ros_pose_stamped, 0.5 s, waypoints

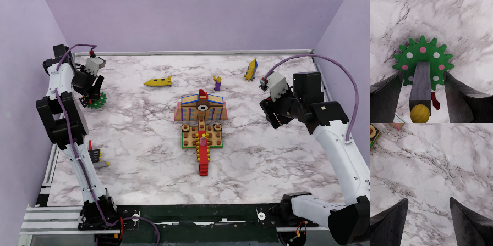R 294 -251 206, 62 26 -74, 58 -79 21, 56. L 484 418 60, 38 -30 -88, -59 -81 2, 53. Camera -166 52 944, 50 -1 -87, -1 -100 0
right_pose: {position: {x: 0.2944, y: -0.2514, z: 0.2061}, orientation: {x: -0.876, y: -0.323, z: -0.358, w: 0.014}}
right_gripper: {position: 0.0555}
left_pose: {position: {x: 0.4840, y: 0.4175, z: 0.0601}, orientation: {x: 0.922, y: -0.295, z: 0.234, w: 0.087}}
left_gripper: {position: 0.0531}

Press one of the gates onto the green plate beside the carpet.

right_pose: {position: {x: 0.2945, y: -0.2514, z: 0.2063}, orientation: {x: -0.876, y: -0.324, z: -0.357, w: 0.015}}
right_gripper: {position: 0.0561}
left_pose: {position: {x: 0.4849, y: 0.4185, z: 0.0696}, orientation: {x: 0.923, y: -0.293, z: 0.237, w: 0.078}}
left_gripper: {position: 0.0527}
